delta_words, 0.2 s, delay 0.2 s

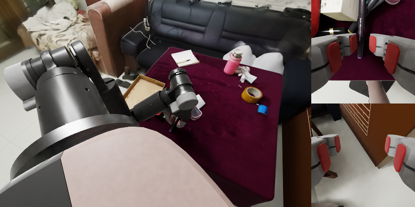R 677 735 -145, 64 66 39, 52 -1 -85, 106. L 113 735 431, 9 98 15, 86 0 -51, 34. Base. Head 58 52. Camera 776, 0 79 61, 100 0 0

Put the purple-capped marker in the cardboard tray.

R right 0 tipaway 0 L right 2 down 6 away 1 tipaway 0 open 1 B500500500
